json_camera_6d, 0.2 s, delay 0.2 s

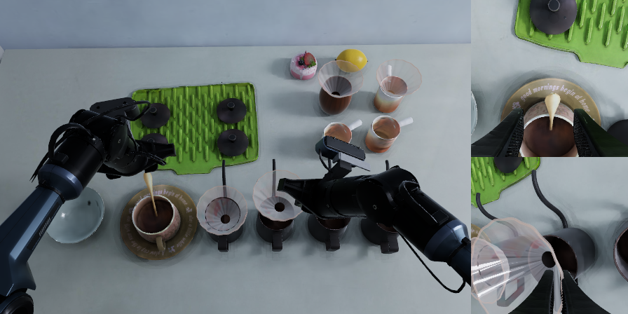R 123 78 737, -34 14 93, 90 32 28, 5. L -187 17 783, 0 23 97, 98 -18 4, 40. Camera 862, -4 -44 -90
{"right": {"position": [0.123, 0.078, 0.737], "rotation": [0.260, -0.937, 0.233, 0.904, 0.321, 0.283], "gripper": 0.005}, "left": {"position": [-0.187, 0.017, 0.783], "rotation": [-0.187, -0.956, 0.225, 0.982, -0.182, 0.043], "gripper": 0.040}}

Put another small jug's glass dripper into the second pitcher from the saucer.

{"right": {"position": [0.118, 0.078, 0.730], "rotation": [0.262, -0.942, 0.211, 0.899, 0.317, 0.302], "gripper": 0.000}, "left": {"position": [-0.187, 0.017, 0.783], "rotation": [-0.188, -0.956, 0.225, 0.982, -0.183, 0.042], "gripper": 0.040}}
